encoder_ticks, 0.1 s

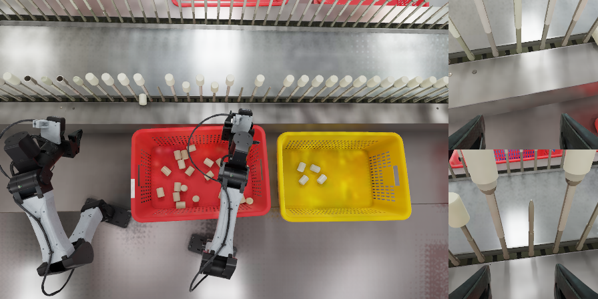R joints 7 91 84 -15 -7 -1, 492 -153 199, 89 24 -39, 24 -97 -4, 47. L joints 37 60 75 -59 20 18, 256 352 191, 75 12 -65, 17 -99 1, 56. Camera 202 -146 1081, 18 0 -98, 32 -95 6
2127,3085,2999,1873,1965,2039,47,2464,2734,2905,1372,2278,2251,56

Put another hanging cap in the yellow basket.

2193,3091,2985,1930,2001,2047,47,2464,2734,2905,1372,2278,2251,56
